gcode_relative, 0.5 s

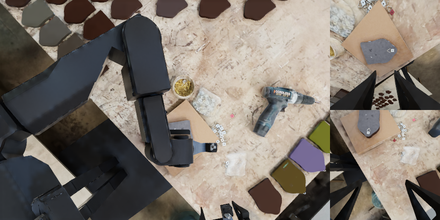R 284 -275 118, 19 44 -88, 91 -41 -1, 99. L 292 -41 122, 0 1 -100, -57 -82 -1, 41. Camera 287 20 819, 6 8 -100, 82 -58 0

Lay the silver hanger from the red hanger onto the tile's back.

T1 G91 G1 X0.0 Y0.0 Z0.0 A0.0 B0.0 C0.0 S99.6
T2 G91 G1 X-0.1 Y-0.4 Z0.4 A0.1 B0.0 C0.1 S42.4
